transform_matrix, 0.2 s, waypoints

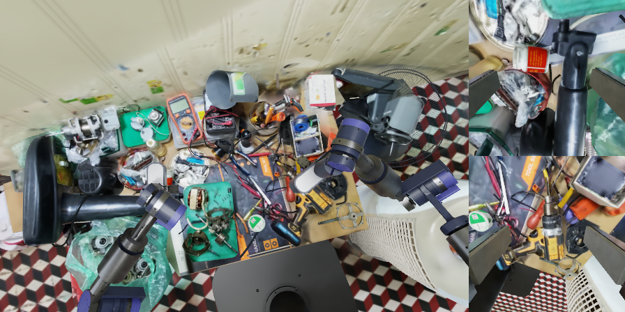R 466 -164 219, 0 0 -100, 34 -94 0, 73. L 575 288 157, 12 9 -99, -95 28 -9, 90. Camera 461 77 1141, 14 -5 -99, -31 -95 0
right matrix: 0.940 0.341 0.005 0.466 0.341 -0.940 0.005 -0.164 0.006 -0.003 -1.000 0.219; gripper: 0.073
left matrix: -0.273 -0.954 0.122 0.575 -0.955 0.284 0.086 0.288 -0.116 -0.093 -0.989 0.157; gripper: 0.090

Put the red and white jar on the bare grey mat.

right matrix: 0.940 0.341 0.001 0.465 0.341 -0.940 0.004 -0.163 0.002 -0.003 -1.000 0.217
left matrix: -0.391 -0.907 0.158 0.597 -0.901 0.412 0.133 0.281 -0.185 -0.091 -0.978 0.126; gripper: 0.089
